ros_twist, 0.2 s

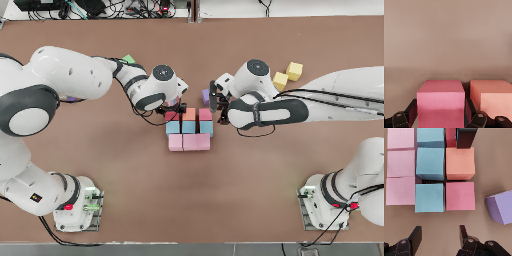R 312 -97 128, -1 23 -97, 100 -1 -2, 56. L 351 119 45, 0 0 -100, 0 -100 0, 69. Camera -93 18 1039, 35 1 -94, -1 -100 -1

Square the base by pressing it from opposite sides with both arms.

right_twist: {linear: {x: -0.004, y: 0.002, z: -0.165}, angular: {x: 0.01, y: 0.02, z: 0.00}}
right_gripper: {position: 0.055}
left_twist: {linear: {x: 0.003, y: 0.000, z: 0.113}, angular: {x: 0.00, y: 0.00, z: 0.00}}
left_gripper: {position: 0.069}
